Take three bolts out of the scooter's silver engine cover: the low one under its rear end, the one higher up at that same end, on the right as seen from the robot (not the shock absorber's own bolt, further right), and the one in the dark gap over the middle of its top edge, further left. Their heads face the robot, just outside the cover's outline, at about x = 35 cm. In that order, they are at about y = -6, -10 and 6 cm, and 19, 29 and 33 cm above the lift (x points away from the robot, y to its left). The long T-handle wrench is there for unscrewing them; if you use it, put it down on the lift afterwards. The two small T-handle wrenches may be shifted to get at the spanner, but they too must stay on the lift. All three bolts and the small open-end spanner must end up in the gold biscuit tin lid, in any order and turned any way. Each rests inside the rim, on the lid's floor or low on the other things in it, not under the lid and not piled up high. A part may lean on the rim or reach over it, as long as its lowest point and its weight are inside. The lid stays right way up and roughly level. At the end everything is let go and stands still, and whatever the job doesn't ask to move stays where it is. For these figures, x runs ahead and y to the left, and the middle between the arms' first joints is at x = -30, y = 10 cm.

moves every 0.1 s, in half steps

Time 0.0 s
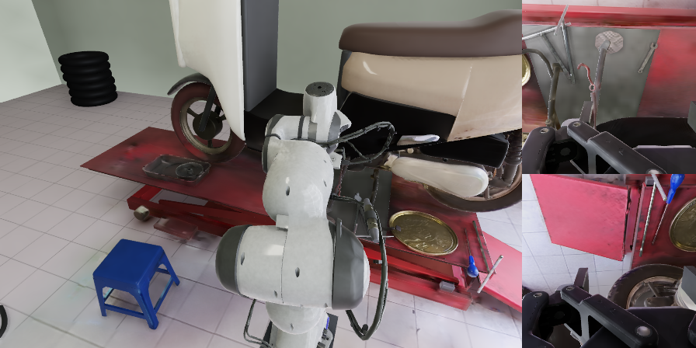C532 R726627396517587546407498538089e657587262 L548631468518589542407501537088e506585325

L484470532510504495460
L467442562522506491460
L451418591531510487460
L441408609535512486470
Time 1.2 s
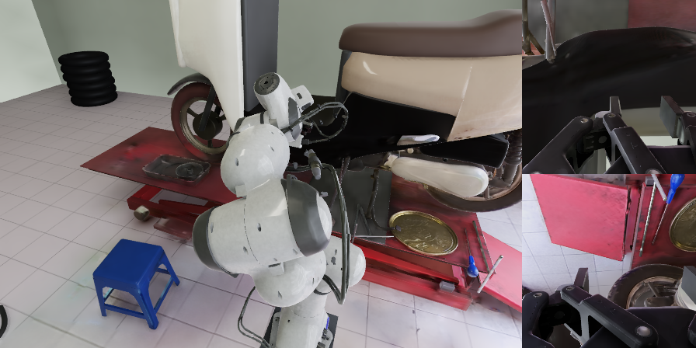C532 R726627396517587546407498538089e657587262 L531610498536566566412501548044e494579339

L469494602521518486500
L470506603521518486500
L478530591515516489500
L486548580511514494500
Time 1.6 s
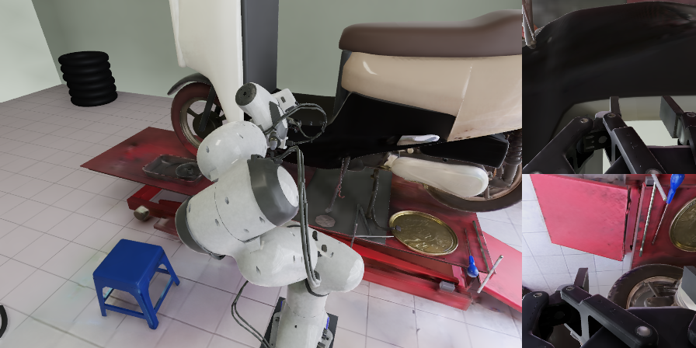C532 R726627396517587546407498538089e657587262 L526614510545557568416501555044e484578350

L490560570508514497500
L495570558504512498500
L499576548503510500500
L502582540501510501500
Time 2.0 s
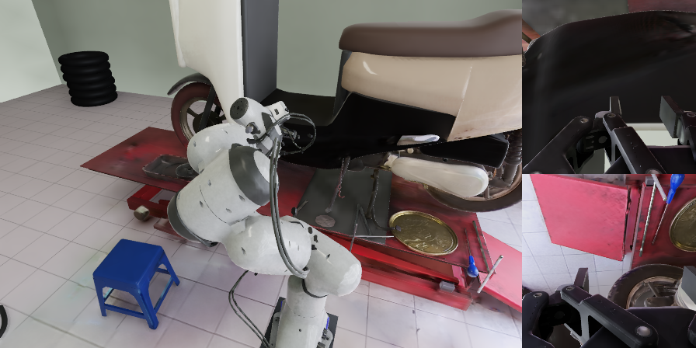C532 R726627396517587546407498538089e657587262 L524626517550556566420501559044e478579360

L503556530501506501500
L507560522499506501500
L509568519497504503500
L511584518497506503500
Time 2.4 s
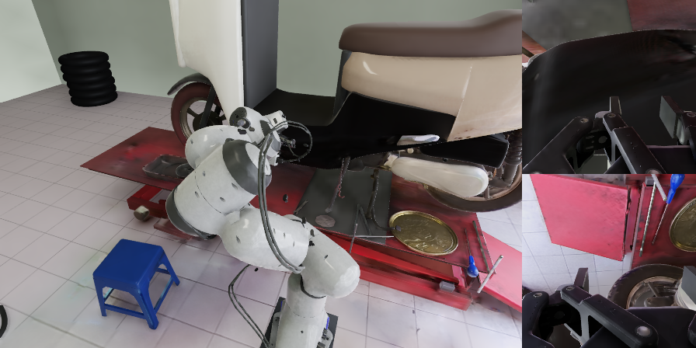C532 R726627396517587546407498538089e657587262 L525636519551558563422501562044e475579366

L511564515
L512568514499504504500
L513572512497504506500
L513588509496504507500
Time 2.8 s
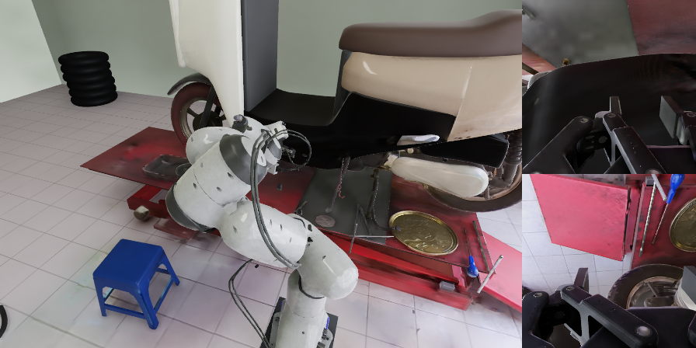C532 R726627396517587546407498538089e657587262 L526647519551561561423502564044e474579371

L512568511497502506500
L513570509497502506500
L514576508496502507500
L516590506495502509500
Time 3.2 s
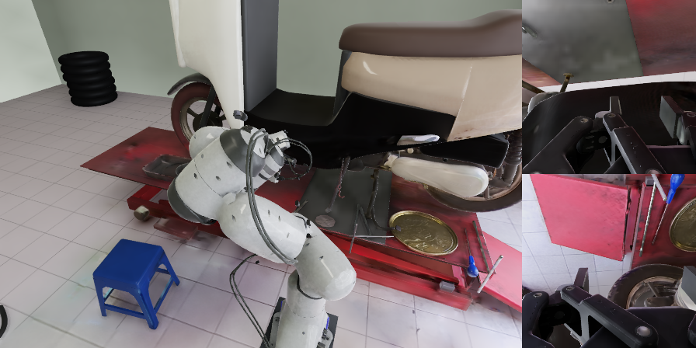C532 R726627396517587546407498538089e657587262 L527658519551564558424502565044e474579377

L513568507496502507500
L514570505496502507500
L514576505495502509500
L516590504493502510500
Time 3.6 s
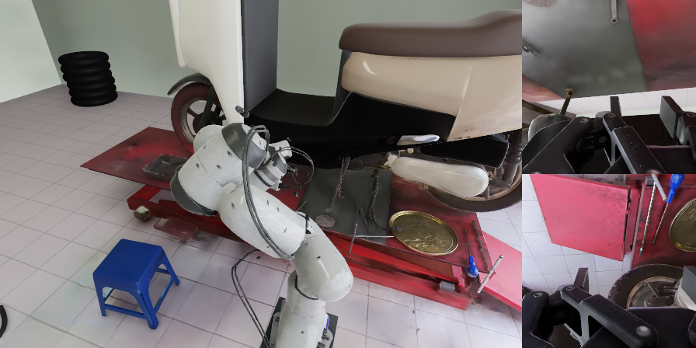C532 R726627396517587546407498538089e657587262 L529669519550567555425502566044e474579384

L513570504496502510500
L514570505496502510500
L514576505496502510500
L516590504495502512500
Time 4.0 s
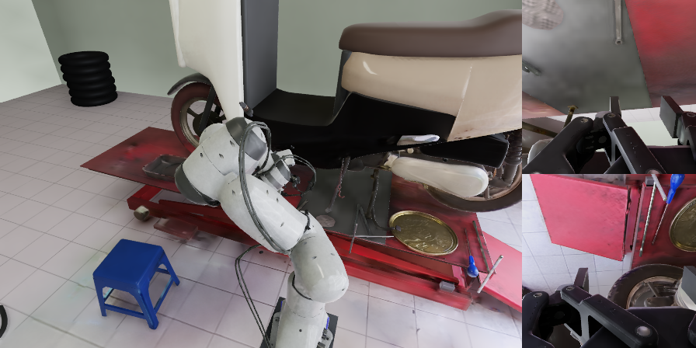C532 R726627396517587546407498538089e657587262 L532680518548571552425502566044e474579392

L513568504496502510500
L517570505496502510500
L516574506496502510500
L516582506495502512500
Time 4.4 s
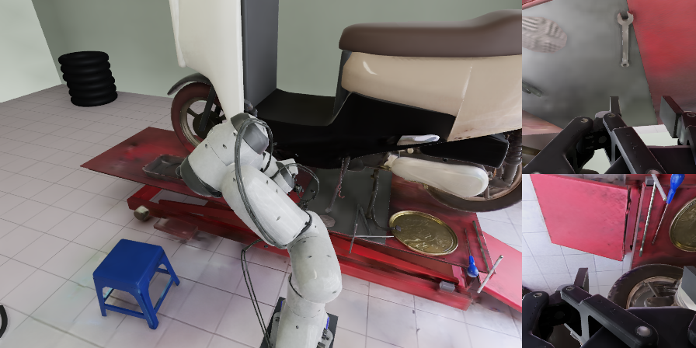C532 R726627396517587546407498538089e657587262 L534692517546574549426502567044e476580401

L513566509498502509500
L512554516499502507500
L511544521499500507500
L509542522
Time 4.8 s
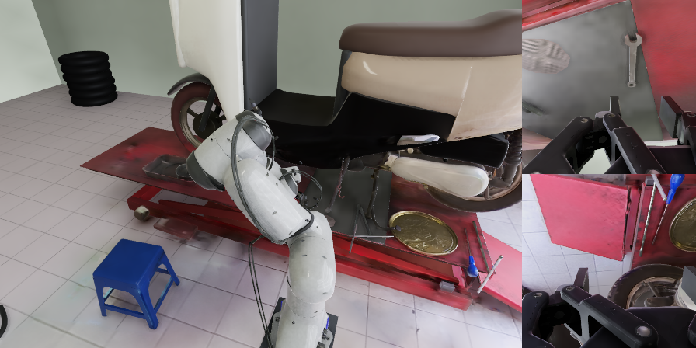C532 R726627396517587546407498538089e657587262 L537700517544576547426501568044e477582409

L511536521
L511530521
L508526521500500503500
L508522521
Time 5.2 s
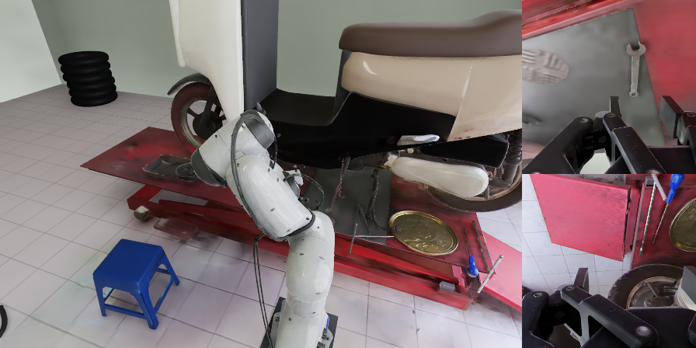C532 R726627396517587546407498538089e657587262 L538705517543578546427500568044e479583414

L508522521
L509522519
L509522519
L509516517
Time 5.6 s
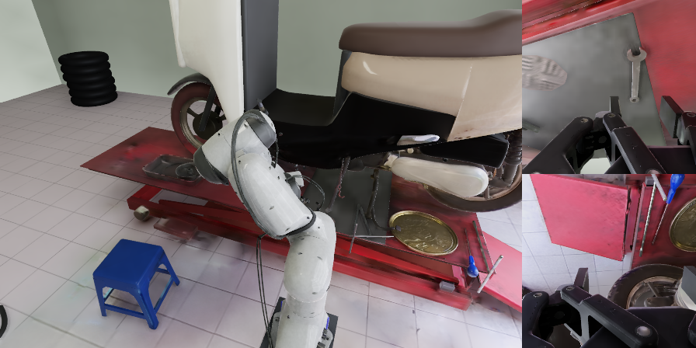C532 R726627396517587546407498538089e657587262 L539707518542579545427500568044e480584416

L508510518
L506508517
L506506517
L506506517
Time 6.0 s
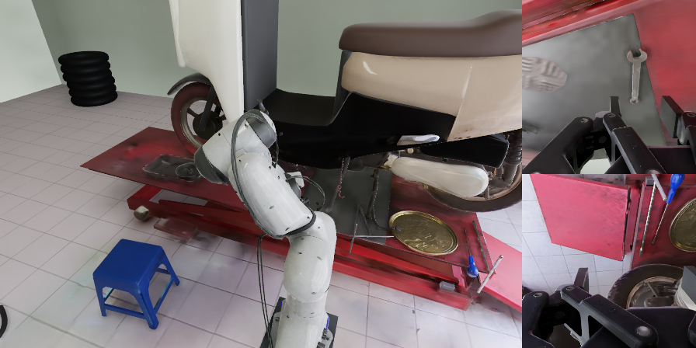C532 R726627396517587546407498538089e657587262 L539708518542579545427500568044e480584417

L506506517
L506506514
L505504510
L503502506
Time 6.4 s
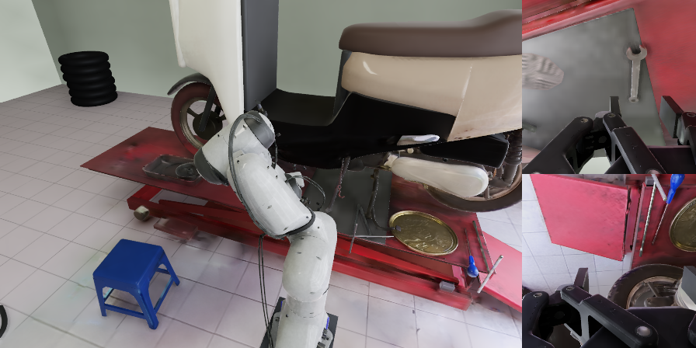C532 R726627396517587546407498538089e657587262 L540709520543578546426500568044e480586418

hold
hold
hold
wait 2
L511516518
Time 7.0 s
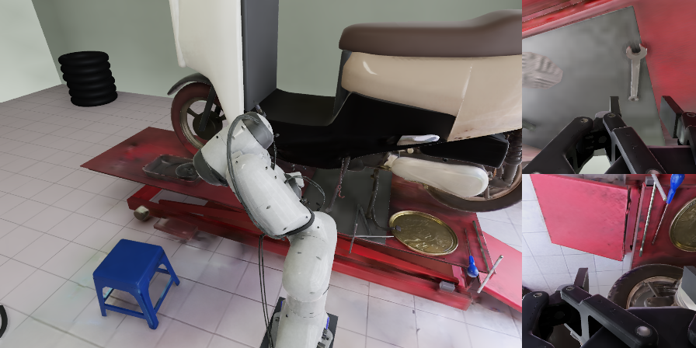C532 R726627396517587546407498538089e657587262 L540709520543577547426500568044e479587419

L523530534499498501500
L527534539
L531538540
L527538536
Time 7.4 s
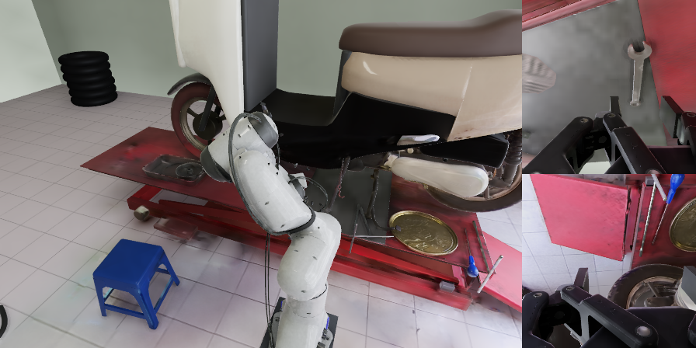C532 R726627396517587546407498538089e657587262 L543714524542578546427499568044e482589426

L518536530
L512532525
L509526522
L508522521
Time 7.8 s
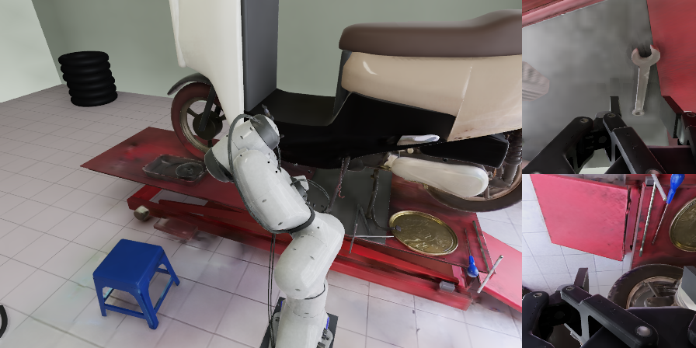C532 R726627396517587546407498538089e657587262 L546718527542578546426500567044e483593431

L505514518
L505512515
L505512515
L505514515
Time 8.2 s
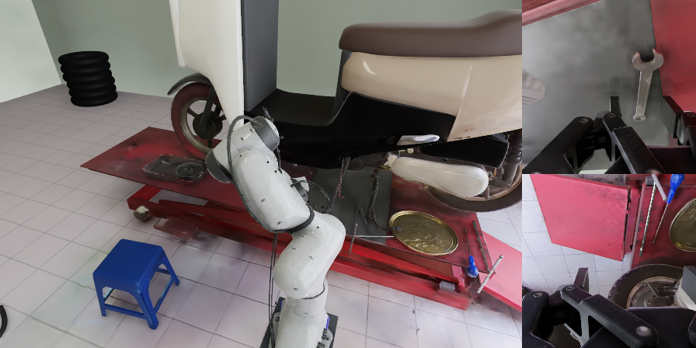C532 R726627396517587546407498538089e657587262 L546721528542578546426500567044e484595433

L505512515
L505508513
L502502510
L499498510
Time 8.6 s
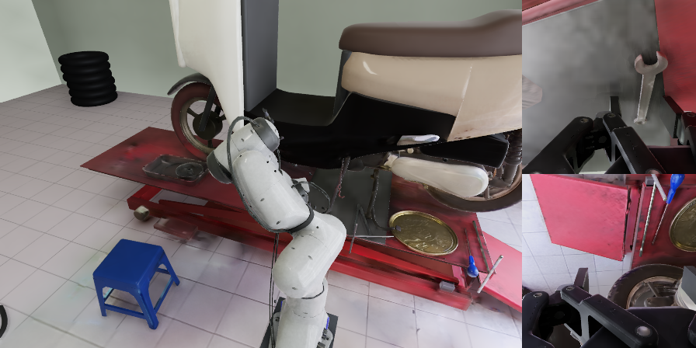C532 R726627396517587546407498538089e657587262 L547722529542578546426500567044e484597435

L499498507
L499498507
L499498507
L499500504
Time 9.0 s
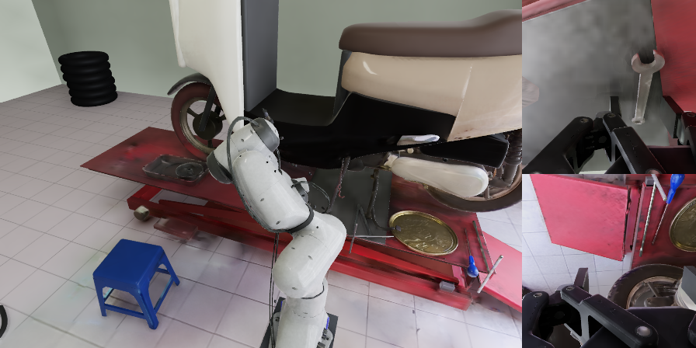C532 R726627396517587546407498538089e657587262 L547722530542578546426500567044e484597435

hold
hold
hold
L500498500500500500460
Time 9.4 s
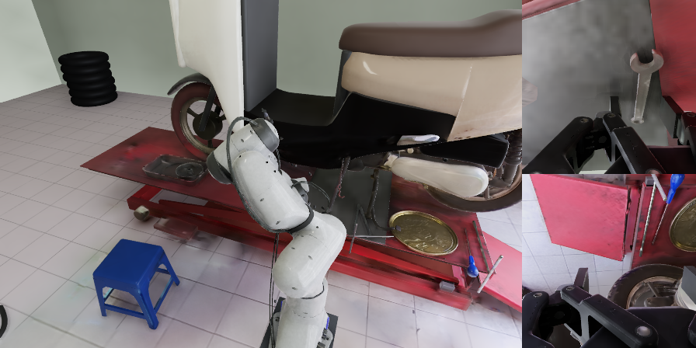C532 R726627396517587546407498538089e657587262 L547722530542578547426500567042e484597435

L500498500500500500460
L501500499500500500460
L501500496500500500470
L503502494499500499480
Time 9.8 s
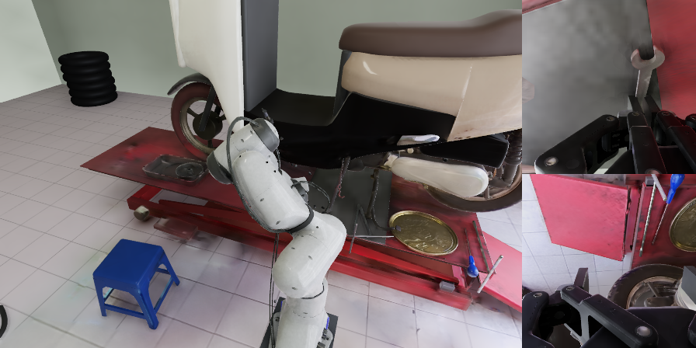C532 R726627396517587546407498538089e657587262 L547722530542578547426500567009e484597435

L503502494499500499491
L503502494499500499491
L503502494499500499491
L503502494
L503502494
L503502494
L503502494
L507464469499502499491
L513426444499504499491
L513386427500508497491
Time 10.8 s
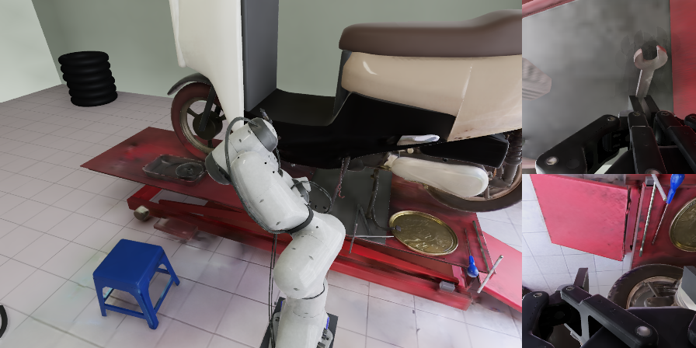C532 R726627396517587546407498538089e657587262 L550718527545576547427501568008e482595431

L504358422500512500491
L497350418497514503491
L495354414497516506491
L499362415496516507491
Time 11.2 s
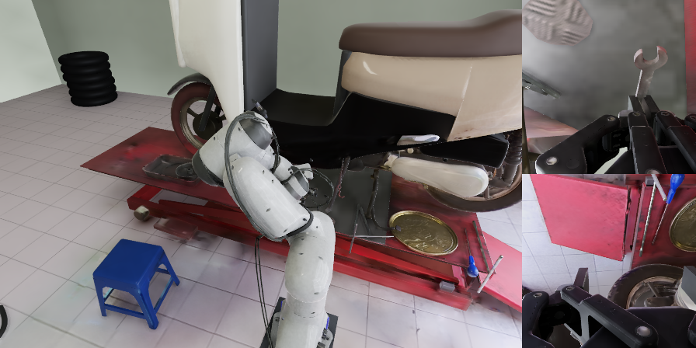C532 R726627396517587546407498538089e657587262 L553694519552572546432503573008e478584413

L504372416493516507491
L511378423492514509491
L517382429492514509491
L527386435492510509491
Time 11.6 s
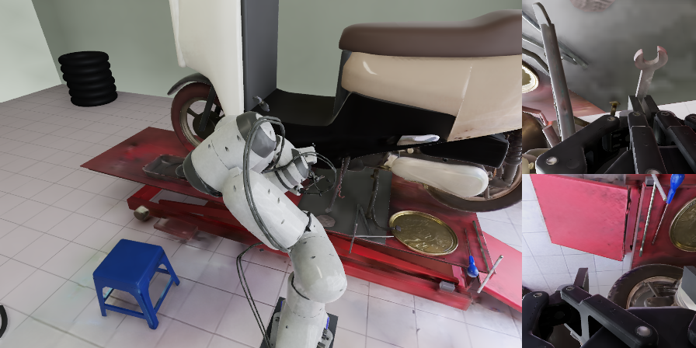C532 R726627396517587546407498538089e657587262 L556671511556571542438502578008e479575392

L537392439491508510491
L554398441489504509491
L568402443489500509491
L577426449489496509491
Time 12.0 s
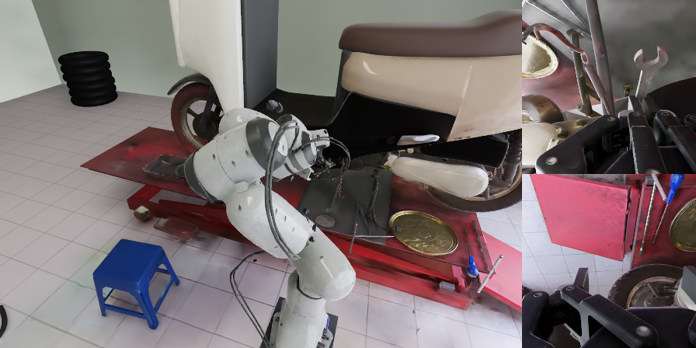C532 R726627396517587546407498538089e657587262 L565652504555573541439502579008e484571379

L577450454489494509491
L578472460489492512491
L550496470489494512491
L553516472488492513491
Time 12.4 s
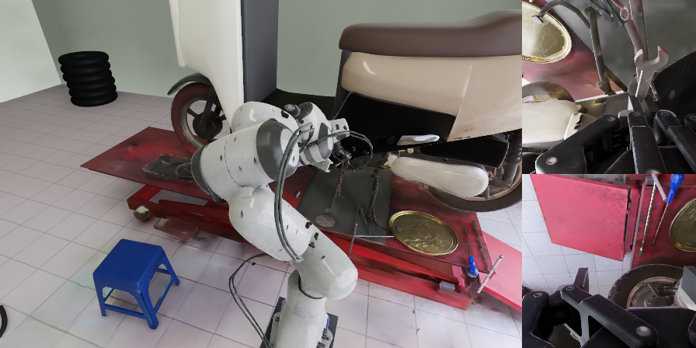C532 R726627396517587546407498538089e657587262 L577642499555573541438502578008e488569374

L558530475486490515491
L574534473488488516491
L556536481489490515491
L557546485492490514491
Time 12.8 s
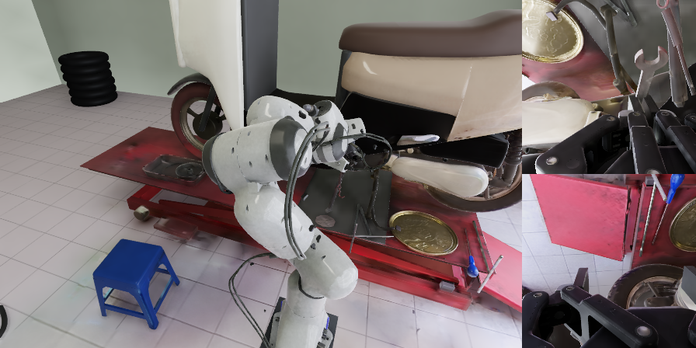C532 R726627396517587546407498538089e657587262 L587642495552576540436503577008e494566375

L560552488492488514491
L573556486493488513491
L556552492493490513491
L559560492493490513491
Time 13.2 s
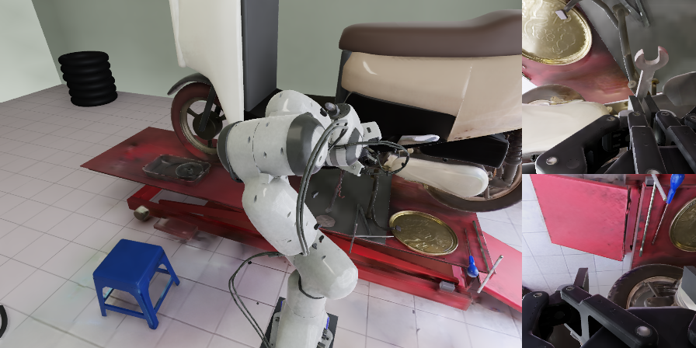C532 R726627396517587546407498538089e657587262 L597645492549578540434502575008e501563377

L562564492495490512491
L573566488495490512491
L558560493495492512491
L561566493495492512491
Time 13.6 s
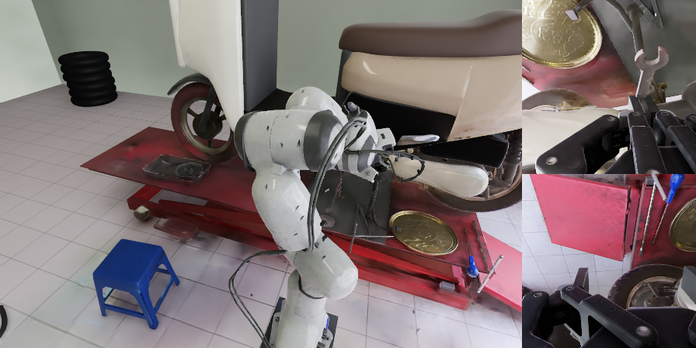C532 R726627396517587546407498538089e657587262 L607650488546579540433502574008e509561380

L562570495493492510491
L572578490495492509491
L556568495495494509491
L561574493495494509491
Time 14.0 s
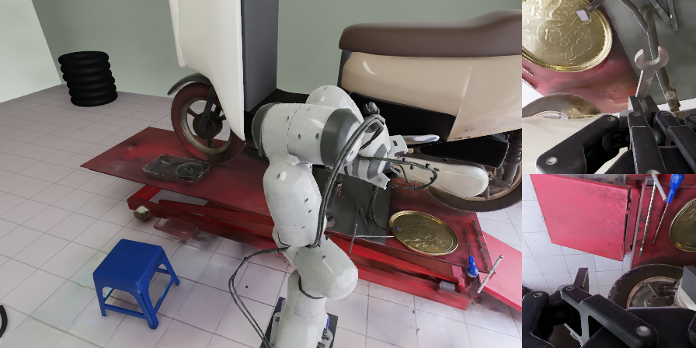C532 R726627396517587546407498538089e657587262 L616655486544580540432501573008e518559383

L565578492495494509491
L574584487495496509491
L558576491495496509491
L558582493495496509491
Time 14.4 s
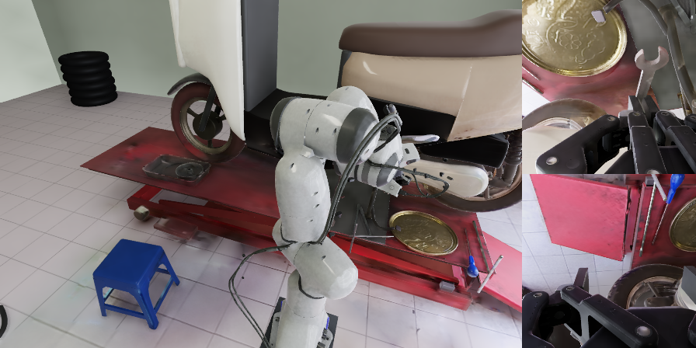C532 R726627396517587546407498538089e657587262 L625661483543581540432501573008e527559387

L558584493496496507491
L566592490496498507491
L552582494496498507491
L552588494495498506491
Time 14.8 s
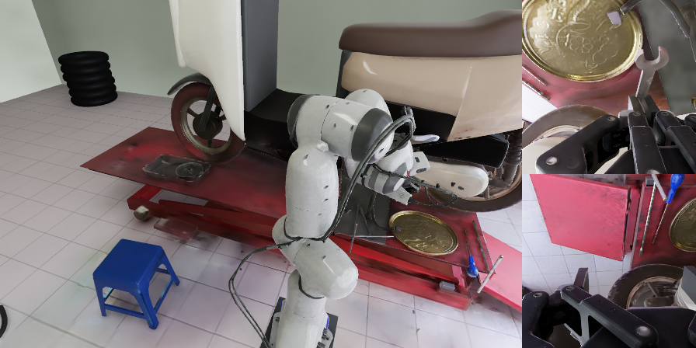C532 R726627396517587546407498538089e657587262 L634668480543581539433500574008e536560391

L555592493495498506491
L563598490495500506491
L551586492495500506491
L555592491495500506491
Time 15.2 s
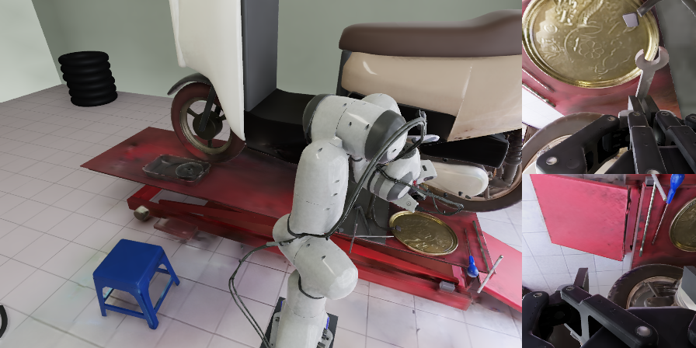C532 R726627396517587546407498538089e657587262 L641676479543582538434500575008e545562396

L558598488495500506491
L565606486495502506491
L549592491497500506491
L547600497497502506491
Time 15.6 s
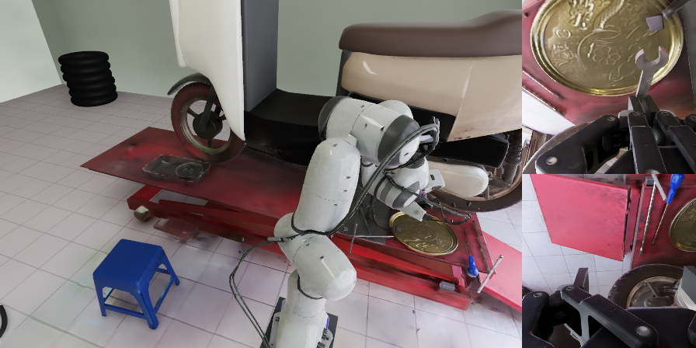C532 R726627396517587546407498538089e657587262 L649684476543583537435500576008e554565399

L547606497497502506491
L551614498496504504491
L540600498496502504491
L538608503496502504492
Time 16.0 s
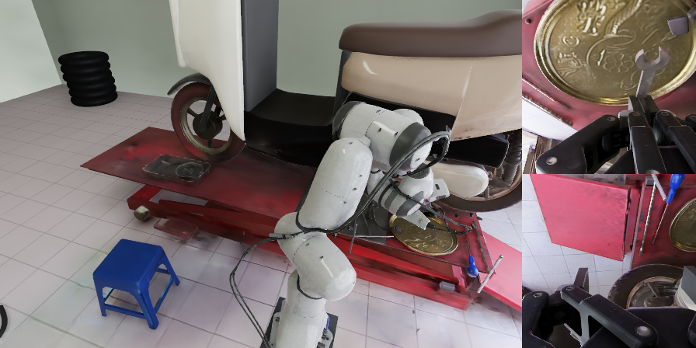C532 R726627396517587546407498538089e657587262 L655693475543583536437499578008e563570403

L536614508496504504491
L533620511494504503491
L526608510494504503491
L513602518
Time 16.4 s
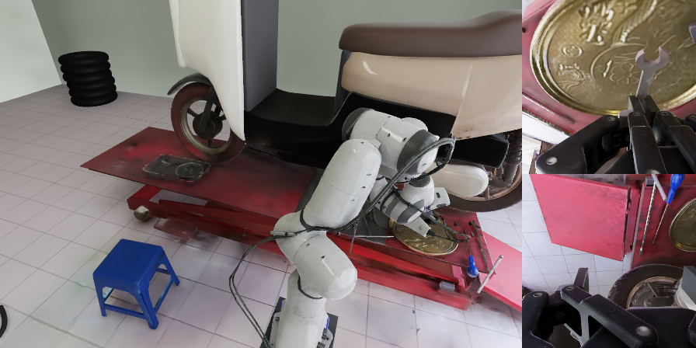C532 R726627396517587546407498538089e657587262 L660703477544583535439499580008e570576409

L505590521
L499582521
L497576519
L498572514
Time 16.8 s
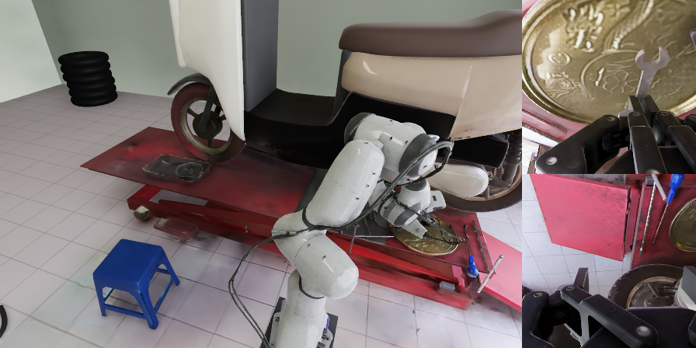C532 R726627396517587546407498538089e657587262 L660709481544583535439499579008e573580413

L498568509496502502492
L497564506
L496564504496504502491
L494562503494502503492
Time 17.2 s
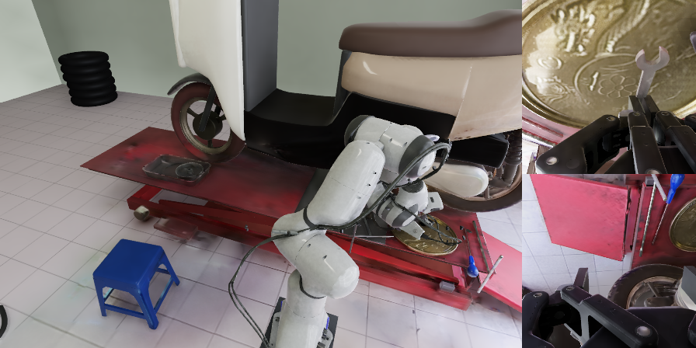C532 R726627396517587546407498538089e657587262 L661712483544583535440499580008e575583416

L493562505494502503492
L494556500494502503492
L496552496494502503491
L494548492
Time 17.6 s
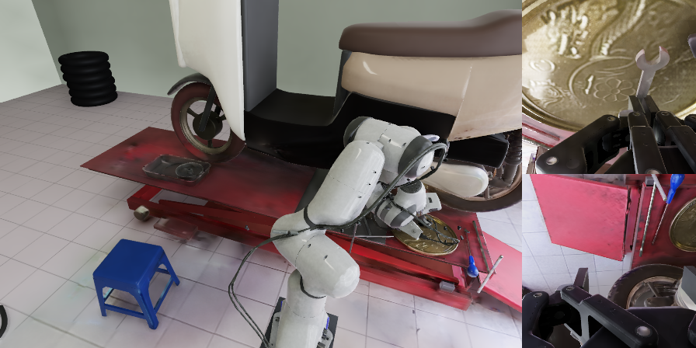C532 R726627396517587546407498538089e657587262 L661714484544583534440499580008e575584418

L494546492
L493546490
L493546490
L493540493
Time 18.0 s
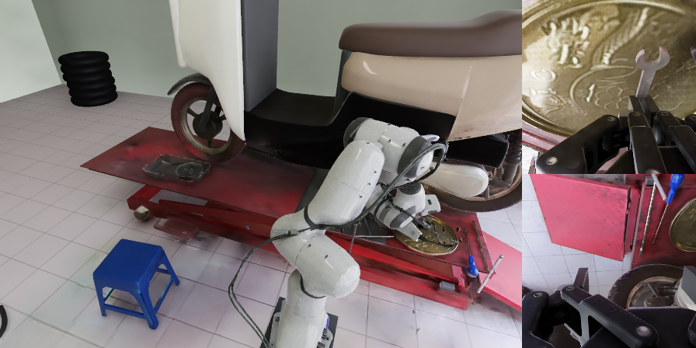C532 R726627396517587546407498538089e657587262 L660717483544584533440500580008e575586419

L497528497
L501512499
hold
L503494500
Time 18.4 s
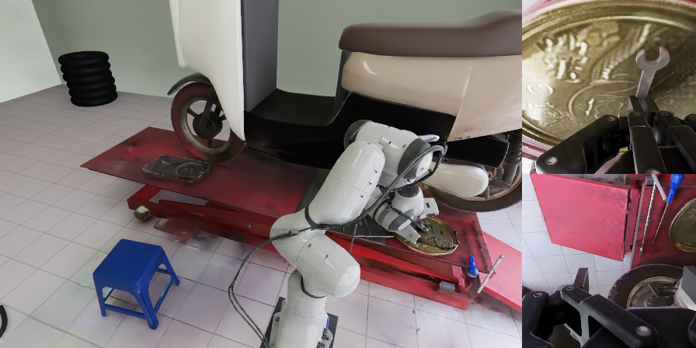C532 R726627396517587546407498538089e657587262 L660720483544584532441500581008e576588420

L501494499
L497496497
L497496497
L497496497
L497496497
L497496497
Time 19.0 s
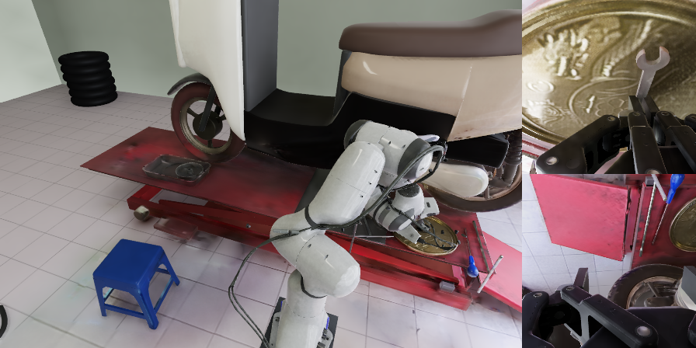C532 R726627396517587546407498538089e657587262 L660720483544584532441500580008e576588420

L497496497
L497496497
L497496497
L496498496
L496498496
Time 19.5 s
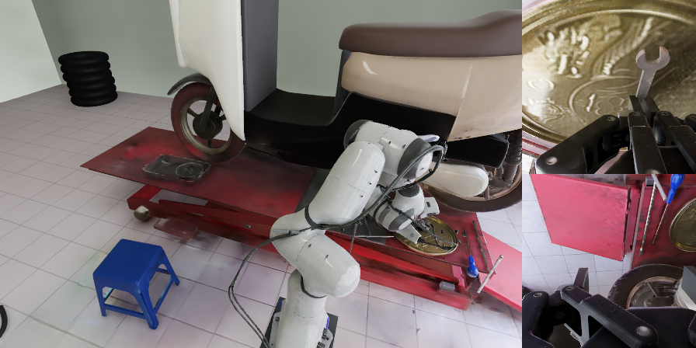C532 R726627396517587546407498538089e657587262 L660719483544584532440500580008e576588420

L494500497
L494500497
L496500496
L497500497
hold
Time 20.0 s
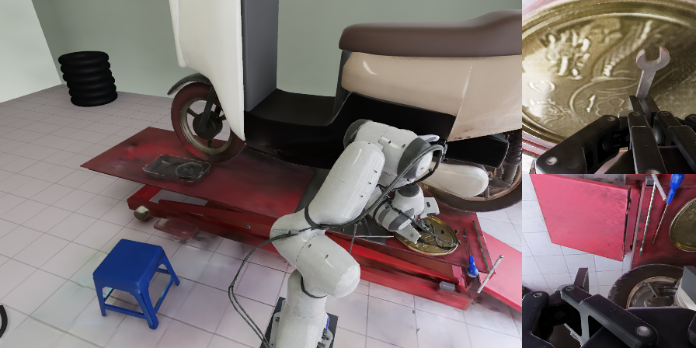C532 R726627396517587546407498538089e657587262 L660719483544584532440501580008e576587420

hold
hold
hold
L499502501501500501515
L499502501501500501515
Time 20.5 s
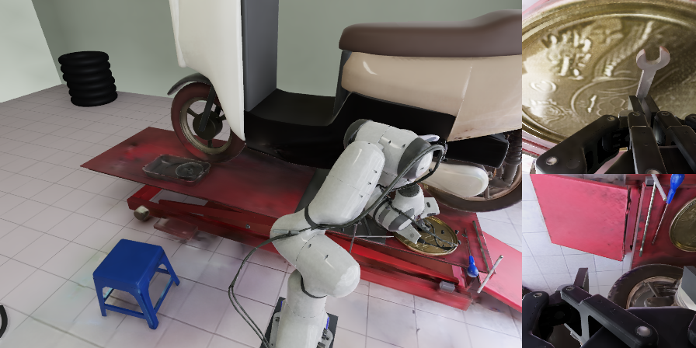C532 R726627396517587546407498538089e657587262 L660719483544584532441500580013e576587420

L499502501501500501515
L499502501500500500505
hold
hold
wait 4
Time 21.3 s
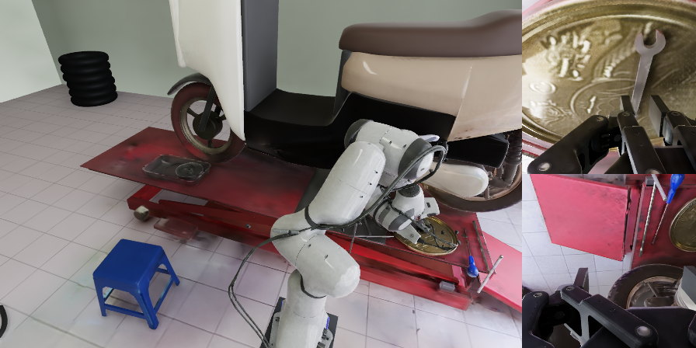C532 R726627396517587546407498538089e657587262 L660719483544584532441500580023e576587420

hold
L490476493506510508500
L480450484512522519500
L472438483517532529500
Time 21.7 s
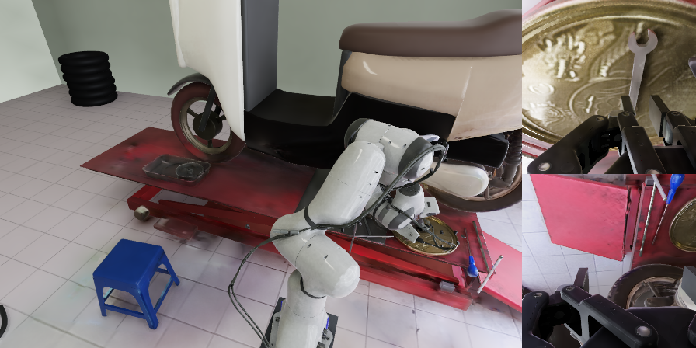C532 R726627396517587546407498538089e657587262 L659717483542585533444496583023e575585418

L468432479518538536500
L469436480520540537500
L469446480519542539500
L472456483517544538500
